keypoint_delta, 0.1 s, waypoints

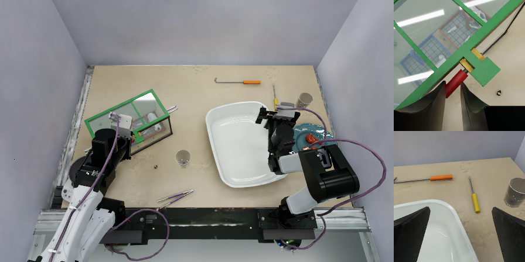R 302 831 541, 15 -1 99, 99 -1 -15, 88. L -251 818 395, 9 54 84, 97 12 -19, 19. Camera 976, 0 88 47, 100 0 0

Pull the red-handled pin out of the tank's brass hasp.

R500500500 L501500500479498504516504496
